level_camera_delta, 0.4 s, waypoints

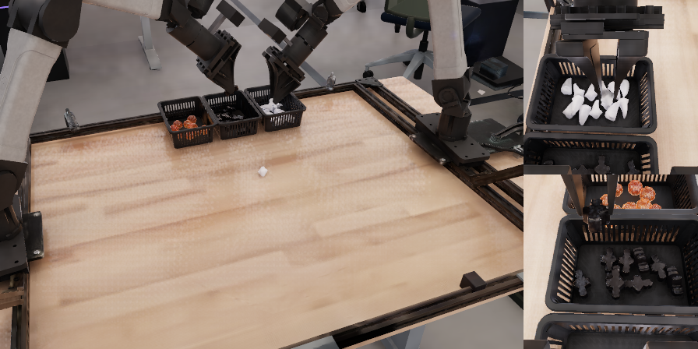R 36 530 1080, -66 70 -28, -36 3 93, 14. L -78 476 1028, 66 70 27, 38 0 -93, 17. Camera 595, 0 57 82, 100 0 0

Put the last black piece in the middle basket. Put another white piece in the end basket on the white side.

R492514501501498505486 L497569548501503496483
